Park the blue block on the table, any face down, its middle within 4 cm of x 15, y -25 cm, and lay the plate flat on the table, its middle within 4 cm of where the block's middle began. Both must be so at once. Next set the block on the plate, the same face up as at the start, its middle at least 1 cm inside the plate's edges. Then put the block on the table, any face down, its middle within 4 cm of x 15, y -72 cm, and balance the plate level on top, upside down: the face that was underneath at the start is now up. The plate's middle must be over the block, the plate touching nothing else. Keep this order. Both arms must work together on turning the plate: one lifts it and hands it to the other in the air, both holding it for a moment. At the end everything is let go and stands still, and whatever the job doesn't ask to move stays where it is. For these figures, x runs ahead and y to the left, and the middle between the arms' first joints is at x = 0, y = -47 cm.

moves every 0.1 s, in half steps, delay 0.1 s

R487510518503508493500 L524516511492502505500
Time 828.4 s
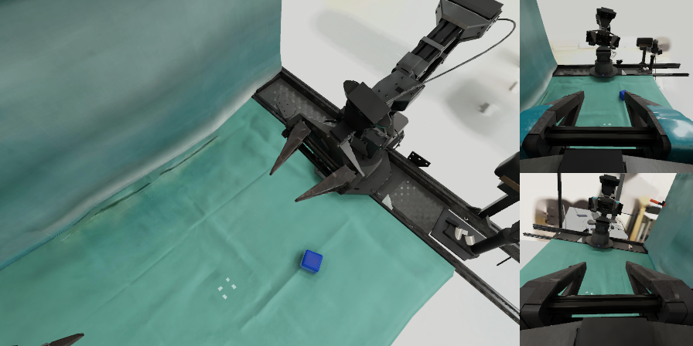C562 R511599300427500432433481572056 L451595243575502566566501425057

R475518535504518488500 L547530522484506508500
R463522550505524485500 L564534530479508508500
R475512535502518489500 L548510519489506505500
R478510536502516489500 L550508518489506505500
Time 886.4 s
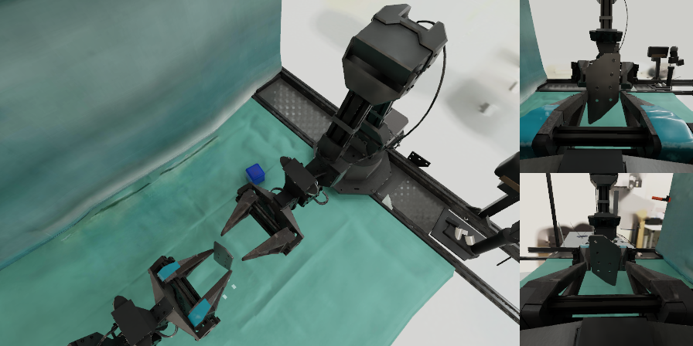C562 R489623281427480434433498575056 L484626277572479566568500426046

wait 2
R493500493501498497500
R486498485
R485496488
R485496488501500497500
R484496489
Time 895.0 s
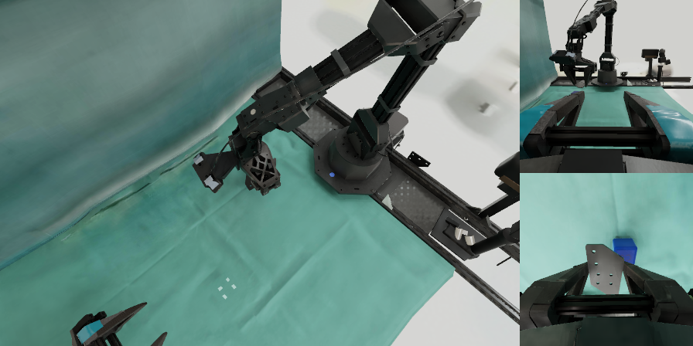C562 R500651330503600502448500586046 L459623253571478566568500427056

hold
R491514520
R484522534
R481528541501502497490
R486522533
R490522521
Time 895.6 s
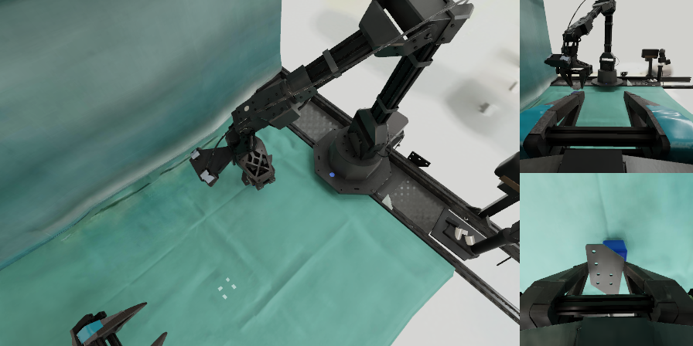C562 R497655335505600502450501586046 L459623253571478566568500427056

R491522513
R494522509
R498518508
R502518506
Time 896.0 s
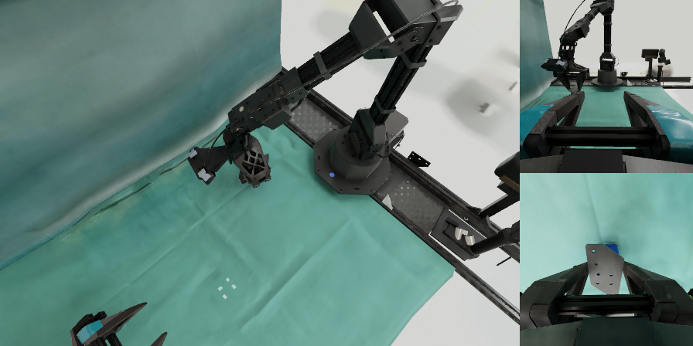C562 R495658337504600502450501586046 L459623253571478566568500427056

R505520504
R508522502
R509522504
R512516504
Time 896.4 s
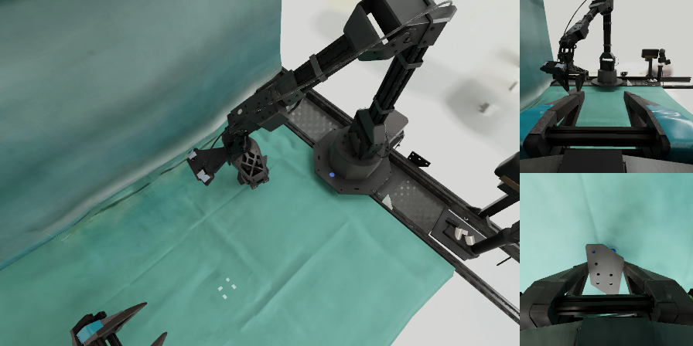C562 R494661337503600502450500586046 L459623253571478566568500427056

R512510504
R511508502
R512508504
R511506502
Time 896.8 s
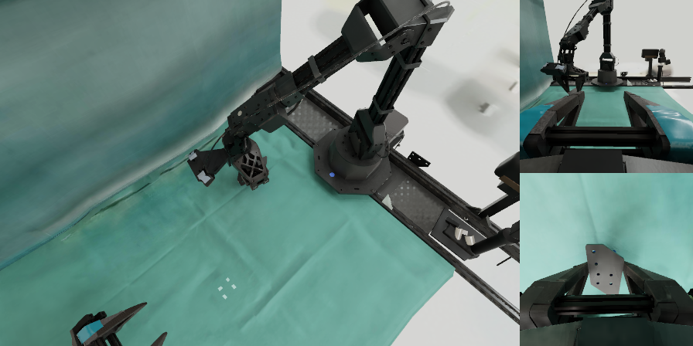C562 R494662337504600502449500586046 L459623253571478566568500427056

R508504502
R506502501
hold
hold
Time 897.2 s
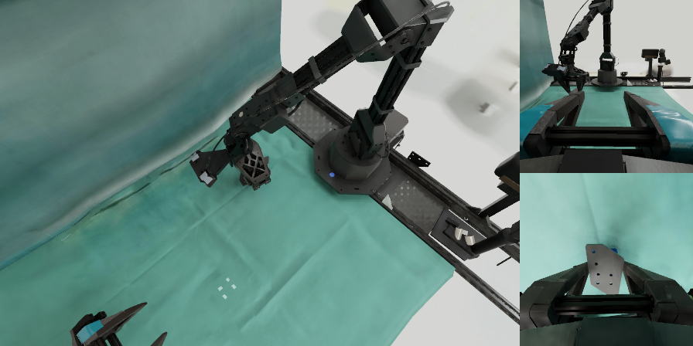C562 R495662338505600502449501586046 L459623253571478566568500427056

hold
hold
R500500500500500500514
R499500498500500500512
R499500498500500500509
